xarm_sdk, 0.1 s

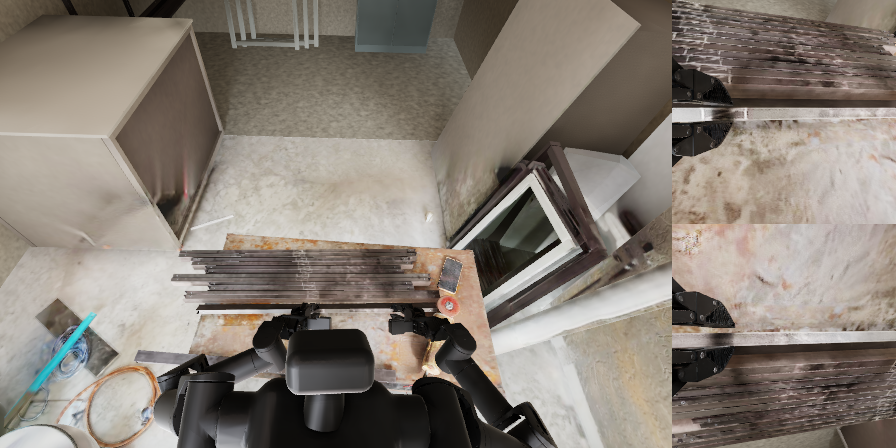R 433 -240 49, 53 36 -77, 82 3 58, 22. L 416 58 50, 55 -32 -77, -82 -3 -57, 20. Camera -85 -14 1231, 62 1 -79, 3 -100 2
right.set_servo_cartesian([433.0, -240.3, 49.4, 143.1, -16.2, 104.2])
right.set_gripper_position(173)
left.set_servo_cartesian([416.4, 58.3, 49.6, -143.5, -16.5, -99.6])
left.set_gripper_position(156)

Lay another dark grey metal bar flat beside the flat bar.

right.set_servo_cartesian([435.8, -239.5, 44.8, 143.1, -16.3, 104.2])
right.set_gripper_position(268)
left.set_servo_cartesian([416.5, 58.4, 47.4, -143.5, -16.4, -99.6])
left.set_gripper_position(42)
